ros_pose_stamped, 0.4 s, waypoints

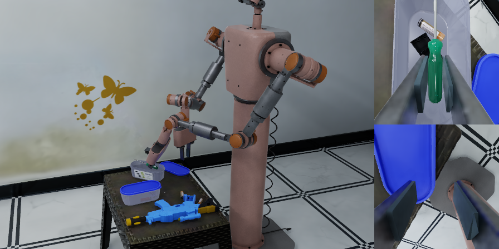R 301 -124 72, 0 0 -100, -87 -50 0, 37. L 488 -82 70, 18 -47 -86, -68 -70 23, 13. Camera 934 1684 941, -32 -88 -34, -94 34 0
right_pose: {position: {x: 0.3008, y: -0.1238, z: 0.0717}, orientation: {x: 0.865, y: -0.502, z: -0.001, w: 0.001}}
right_gripper: {position: 0.0373}
left_pose: {position: {x: 0.4875, y: -0.0824, z: 0.0701}, orientation: {x: 0.905, y: -0.337, z: 0.174, w: 0.193}}
left_gripper: {position: 0.0133}

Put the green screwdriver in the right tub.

right_pose: {position: {x: 0.3005, y: -0.1238, z: 0.0718}, orientation: {x: 0.865, y: -0.502, z: -0.001, w: 0.000}}
right_gripper: {position: 0.0363}
left_pose: {position: {x: 0.4861, y: -0.0816, z: 0.0555}, orientation: {x: 0.905, y: -0.338, z: 0.174, w: 0.193}}
left_gripper: {position: 0.0263}
